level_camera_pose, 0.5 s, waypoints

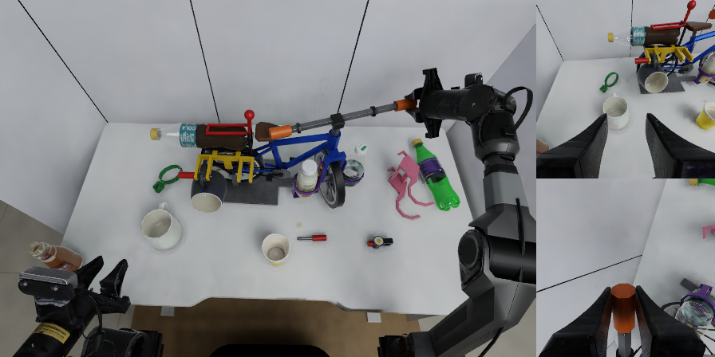R 332 545 508, -16 70 69, 19 71 -68, 23. L -295 558 134, 13 49 86, 99 -1 -14, 40. Camera 850, -1 87 49, 100 1 0
R583636377484570569519571432023 L426639283513549586599499486040

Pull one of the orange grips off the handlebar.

R587636378482571569518571432009
